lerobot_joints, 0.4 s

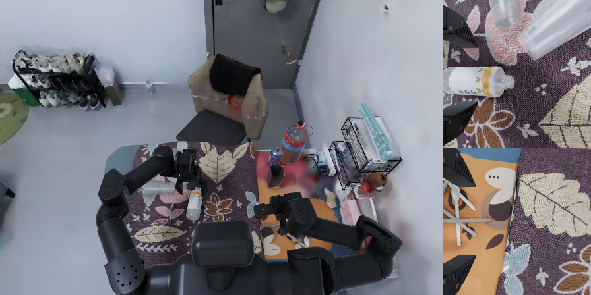R joints -27 -75 50 -150 24 63 87, 286 -258 78, 0 0 -100, 99 15 0, 108. L joints -82 33 -92 -75 179 54 90, 422 119 79, -25 4 -97, -14 -99 0, 90. Camera -90 5 1245, 55 -2 -83, -3 -100 1
{"right_j1.pos": -26.7, "right_j2.pos": -75.0, "right_j3.pos": 50.1, "right_j4.pos": -150.4, "right_j5.pos": 23.8, "right_j6.pos": 63.5, "right_j7.pos": 86.9, "right_grip.pos": 100, "left_j1.pos": -81.9, "left_j2.pos": 32.9, "left_j3.pos": -91.8, "left_j4.pos": -74.6, "left_j5.pos": 179.3, "left_j6.pos": 54.3, "left_j7.pos": 89.9, "left_grip.pos": 84}

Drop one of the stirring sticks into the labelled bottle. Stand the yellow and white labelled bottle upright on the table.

{"right_j1.pos": -26.7, "right_j2.pos": -75.0, "right_j3.pos": 50.2, "right_j4.pos": -150.4, "right_j5.pos": 23.8, "right_j6.pos": 63.6, "right_j7.pos": 86.9, "right_grip.pos": 63, "left_j1.pos": -81.5, "left_j2.pos": 32.8, "left_j3.pos": -91.6, "left_j4.pos": -75.0, "left_j5.pos": 179.1, "left_j6.pos": 53.8, "left_j7.pos": 89.8, "left_grip.pos": 84}
